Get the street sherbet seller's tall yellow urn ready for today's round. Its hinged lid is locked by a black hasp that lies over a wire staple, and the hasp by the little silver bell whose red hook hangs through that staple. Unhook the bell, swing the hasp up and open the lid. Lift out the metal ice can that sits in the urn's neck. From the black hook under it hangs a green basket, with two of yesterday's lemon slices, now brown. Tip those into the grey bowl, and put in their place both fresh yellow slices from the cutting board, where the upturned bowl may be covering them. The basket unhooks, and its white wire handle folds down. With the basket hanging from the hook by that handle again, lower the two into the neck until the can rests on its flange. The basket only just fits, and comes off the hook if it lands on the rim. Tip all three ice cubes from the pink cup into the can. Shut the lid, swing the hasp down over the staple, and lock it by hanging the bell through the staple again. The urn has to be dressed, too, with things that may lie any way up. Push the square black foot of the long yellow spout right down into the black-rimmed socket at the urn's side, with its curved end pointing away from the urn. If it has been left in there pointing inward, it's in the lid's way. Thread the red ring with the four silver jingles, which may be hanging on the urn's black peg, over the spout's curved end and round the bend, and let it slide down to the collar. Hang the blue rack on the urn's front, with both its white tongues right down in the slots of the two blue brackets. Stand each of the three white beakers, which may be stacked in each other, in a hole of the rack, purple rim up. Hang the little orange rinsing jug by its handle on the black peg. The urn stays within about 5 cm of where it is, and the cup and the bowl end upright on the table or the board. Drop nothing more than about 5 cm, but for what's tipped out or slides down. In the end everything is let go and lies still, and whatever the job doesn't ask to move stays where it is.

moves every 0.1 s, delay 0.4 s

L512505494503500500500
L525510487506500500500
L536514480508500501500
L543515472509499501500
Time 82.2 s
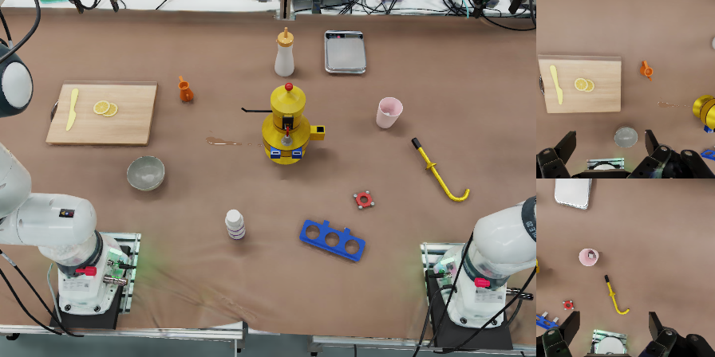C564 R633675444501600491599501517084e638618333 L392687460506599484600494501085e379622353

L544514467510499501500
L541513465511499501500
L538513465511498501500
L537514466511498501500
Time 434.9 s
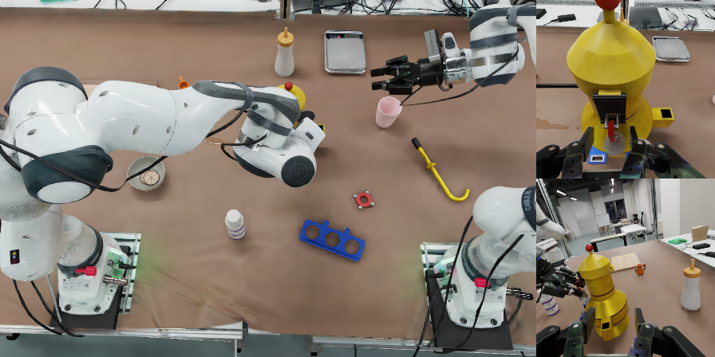C564 R571722435405529506512520597051e640621343 L513744405497571571600501504046e419629333

R533518478493511491500 L499477478
R534518477493512490500 L495473475
R536520476492512490500 L493471473
R541523474490513489500 L492469470
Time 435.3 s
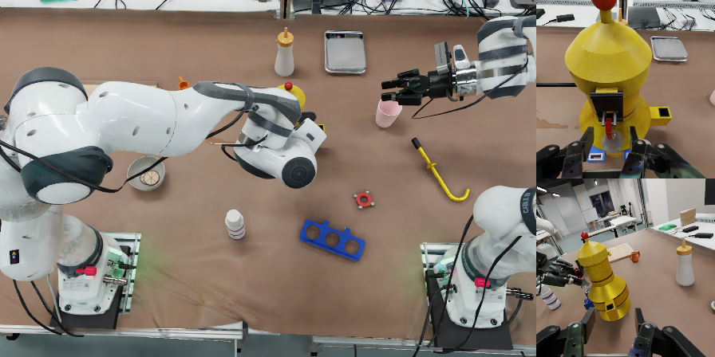C564 R579729430407536511521527594051e638619337 L514743404498570571600500503046e419629333

R534518477493511491500 L491475475
R536519475492511490482 L489482482
R538521474491511489482 L488490489498499503500
R543524471490512488482 L487496493498499503500
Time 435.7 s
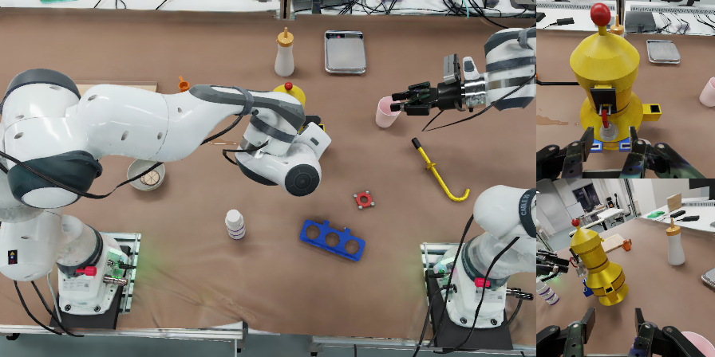C564 R587735425411542515531533589051e635618333 L516737398499569572600499503046e417627331

R535518474492509490500 L487498494498499503500
R537519473492510490500 L487498493498499503500
R539521472491510489500 L488498493498499503500
R544525469490511488500 L488498493498499503500
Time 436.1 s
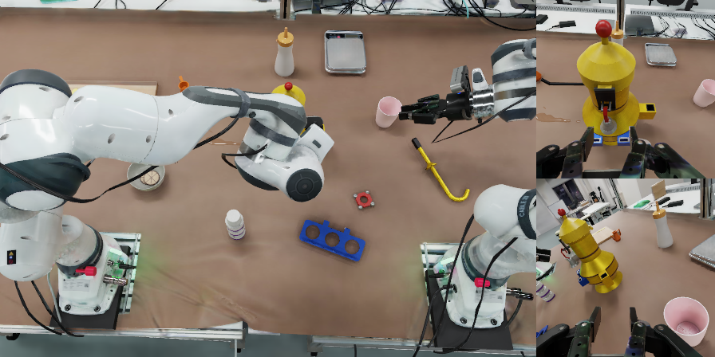C564 R595741420415548520541539582035e633618330 L517733394499569572600498503046e414626329

R536519474492509490500 L488498493498499503500
R537519473492510490500 L488498493498499503500
R539520472491510489500 L488498493498499503500
R544524469489511488500e489500480 L490497494498500502500
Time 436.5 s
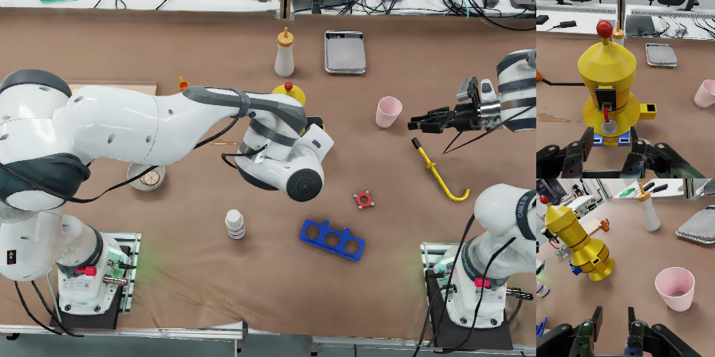C564 R603747415420555522550543575033e632617327 L516733394499569572600498503046e414626329

R536517473492509490500e489500481 L492496495
R536518473492510491500 L494496497
R536519472491510490500 L495497498
R537522470490510489500 L497498499
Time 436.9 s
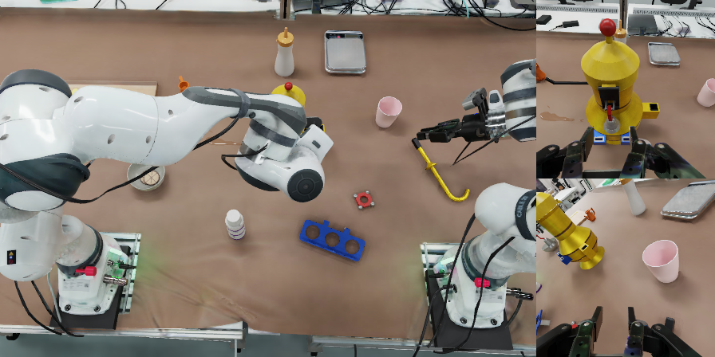C564 R611753410425562523559546567033e631617326 L515733393497569572600500505046e414626329

R531517473492508491500 L497499499
R529515475493508492500 L498499499
R528513477494507493500 L498499500
R528513478494507493500 L499498500
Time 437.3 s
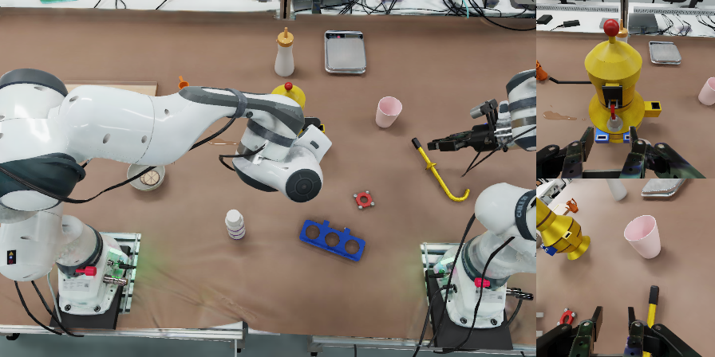C564 R620759404431568524567547557033e632617326 L514732393497570572600500504046e413625329

R525512479494506493500 L499498500
R522510481495505494500 L499498500
R519509482495504495500
R517508483496504495500
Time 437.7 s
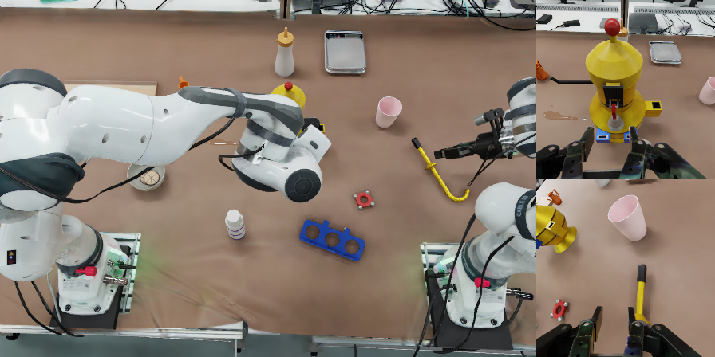C564 R627764400436573524573547550033e633617326 L514732393497570571600501504046e413625329

R517508484496504496500
R516509484496504496500
R516509484496504496500
R514508485496503496500
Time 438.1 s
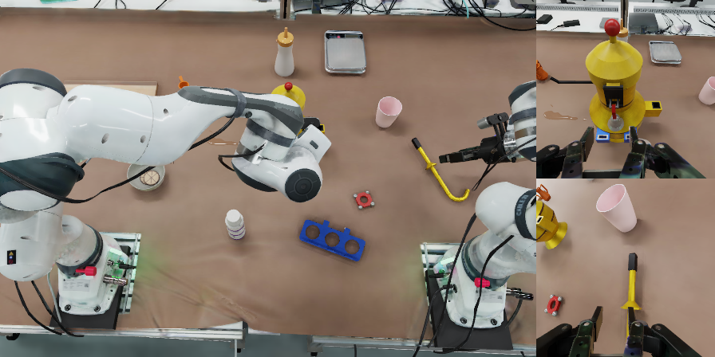C564 R630766398440576523576547545033e633617326 L514732393497570571600501504046e413625329

R511507486497502497500
R510505487497502497500
R509505488497502498500
R509505488498502498500
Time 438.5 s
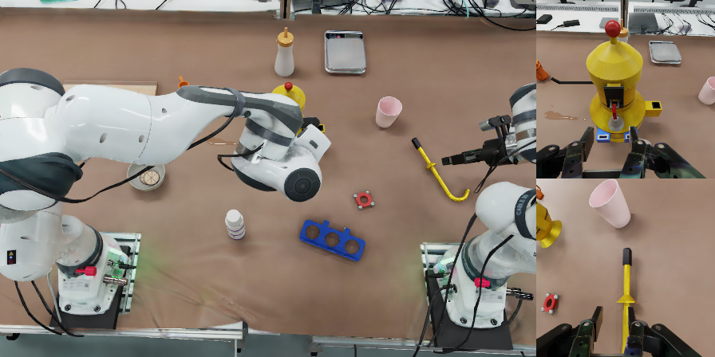C564 R633767396441578523578546542033e633617326 L513732392497570571600501504046e412625329

R509505488498501498500
R508505488498501498500
R508505488498501498500
R508505489498501498500
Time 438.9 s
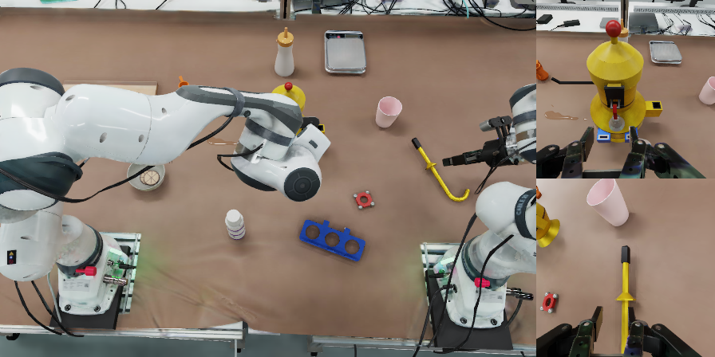C564 R633768396442578523578546542033e633617326 L513732393497570571600501504046e412625329

R508505489498501498500
R508505489498501498500
R508505489498501498500
R508505489498501498500
R507504490498501498500
R505503493
R502501496
R501500498
hold
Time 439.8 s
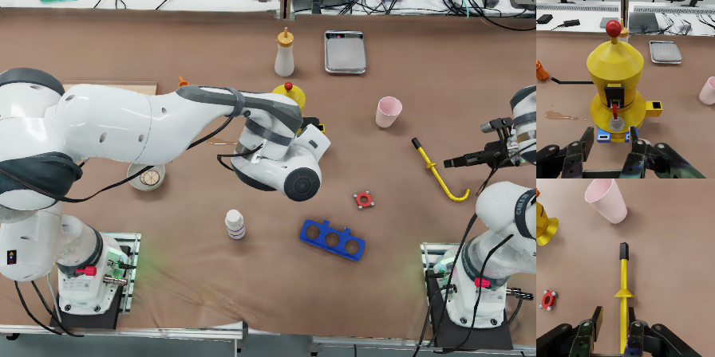C564 R634768394443579522579546541033e633617326 L513732393497570571600501504046e412625329

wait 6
R496509503
R493518506500499499500
R490524508
R485526509
R483525512501498503500
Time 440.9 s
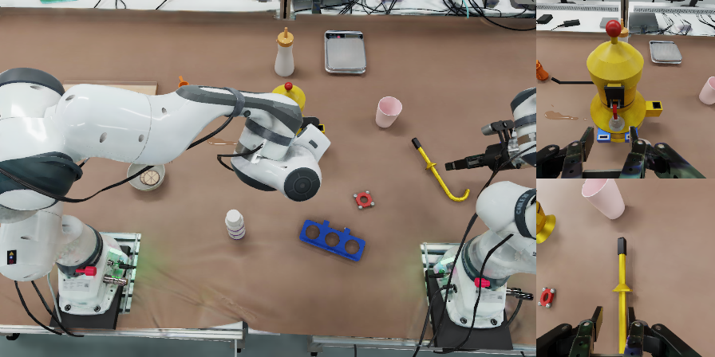C564 R635769393443580522580546540033e634617326 L513732393497570571600501504046e412625329

R483522513502499503500
R485518514502499503500
R486516513502499502500
R487514513
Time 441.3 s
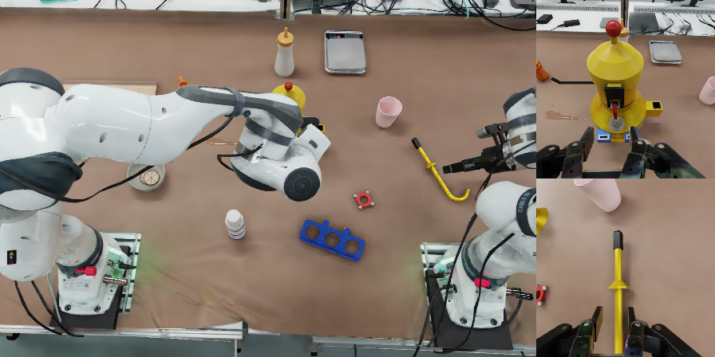C564 R635774392446582520581544540033e636618330 L513732393497570571600501504046e412625329

R488511512
R488511511
R488511511
R489510510
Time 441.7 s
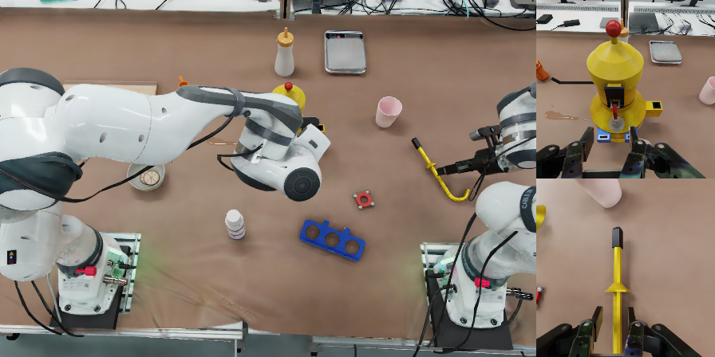C564 R632778393445581520580545540033e642619336 L513732393497570571600501504046e412625329

R491508509
R492507509
R493505509
R493505508
